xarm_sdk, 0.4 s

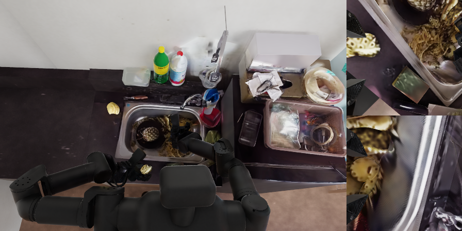R 523 -24 -59, 63 -16 -76, 4 -97 24, 64. L 194 176 96, 16 -39 -91, -70 -69 18, 69. Camera 34 34 1329, 37 0 -93, 3 -100 1
right.set_servo_cartesian([523.5, -24.1, -59.1, 162.5, -37.3, 13.2])
right.set_gripper_position(526)
left.set_servo_cartesian([194.5, 175.6, 96.2, 169.0, -22.2, -40.9])
left.set_gripper_position(571)

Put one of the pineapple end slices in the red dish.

right.set_servo_cartesian([537.4, -22.2, -91.6, 178.9, -41.0, 6.2])
right.set_gripper_position(520)
left.set_servo_cartesian([194.4, 175.4, 96.2, 169.0, -22.3, -40.9])
left.set_gripper_position(578)
